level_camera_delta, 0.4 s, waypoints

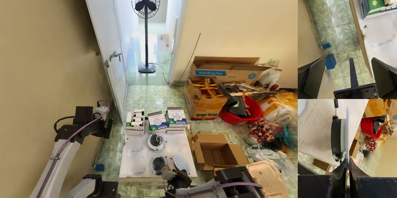R 193 756 161, 18 50 85, 50 -79 36, 3. L -255 606 336, 18 76 62, 96 0 -29, 86. Camera 837, 0 72 69, 100 0 0

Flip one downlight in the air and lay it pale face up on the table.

R522510510509497471497 L500500500500500500501
